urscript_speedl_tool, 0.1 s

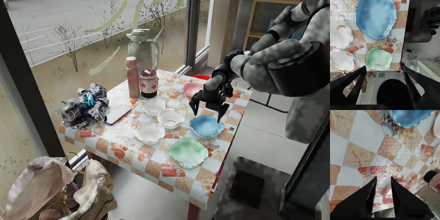R 270 607 961, -36 93 0, -93 -36 -1, 34. L 163 497 648, 0 100 1, 86 1 -51, 89. Camera 673, 0 58 81, 100 0 0

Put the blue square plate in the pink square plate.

speedl(in_tool([0.127, 0.002, -0.017, 0.03, 0.15, -0.46]), a=5) # right
rq_move(158) # right
speedl(in_tool([0.000, 0.000, 0.000, 0.00, 0.00, 0.00]), a=5) # left
rq_move(3) # left
